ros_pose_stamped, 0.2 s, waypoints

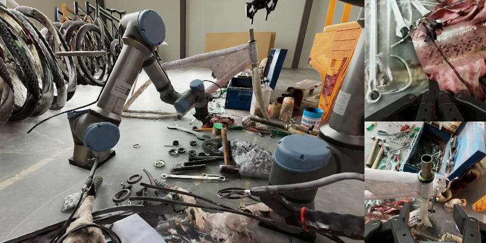R 606 -210 598, 66 5 -75, 33 -92 23, 63. L 559 28 20, 47 -4 -88, -8 -100 0, 0. Camera -500 -259 477, 85 36 -38, 38 -92 0
right_pose: {position: {x: 0.6057, y: -0.2102, z: 0.5979}, orientation: {x: 0.913, y: 0.200, z: 0.352, w: 0.050}}
right_gripper: {position: 0.0632}
left_pose: {position: {x: 0.5585, y: 0.0278, z: 0.0198}, orientation: {x: 0.969, y: -0.041, z: 0.242, w: 0.011}}
left_gripper: {position: 0.0000}

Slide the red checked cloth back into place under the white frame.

right_pose: {position: {x: 0.6055, y: -0.2109, z: 0.5985}, orientation: {x: 0.912, y: 0.195, z: 0.356, w: 0.052}}
right_gripper: {position: 0.0634}
left_pose: {position: {x: 0.5662, y: 0.0116, z: 0.0190}, orientation: {x: 0.969, y: -0.040, z: 0.242, w: 0.010}}
